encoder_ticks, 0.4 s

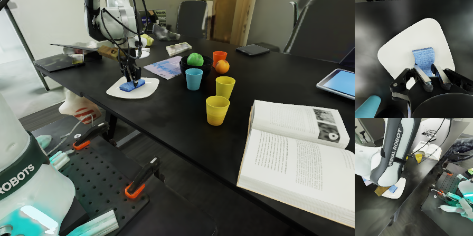R joints 5 50 33 -105 -44 141 65, 499 373 21, 2 -1 -100, 1 100 -1, 47. Camera 53 -309 395, 60 54 -59, 66 -75 0
2104,2619,2420,851,1552,3656,2786,47

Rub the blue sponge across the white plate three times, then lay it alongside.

2118,2620,2438,869,1576,3633,2791,7
